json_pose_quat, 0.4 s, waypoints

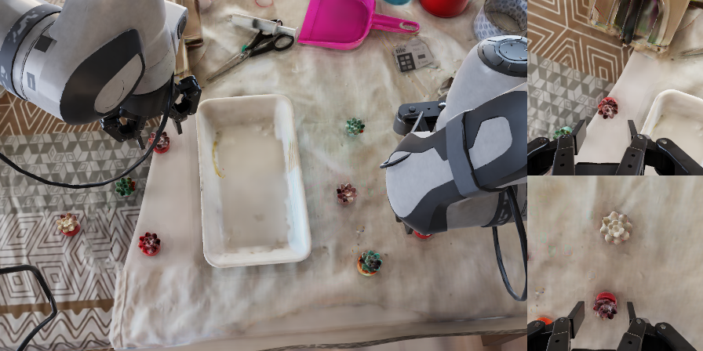R 284 -285 28, -14 -1 -99, 4 -100 0, 54. L 438 97 63, 0 0 -100, 35 -94 0, 54. Camera 17 -6 849, 40 -5 -92, -8 -100 2
{"right": {"position": [0.284, -0.285, 0.028], "rotation": [0.004, 0.997, 0.018, -0.072], "gripper": 0.054}, "left": {"position": [0.438, 0.097, 0.063], "rotation": [0.000, 0.984, 0.180, 0.000], "gripper": 0.054}}

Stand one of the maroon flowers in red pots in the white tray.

{"right": {"position": [0.285, -0.285, 0.027], "rotation": [0.005, 0.997, 0.018, -0.069], "gripper": 0.051}, "left": {"rotation": [0.001, 0.984, 0.180, -0.001]}}
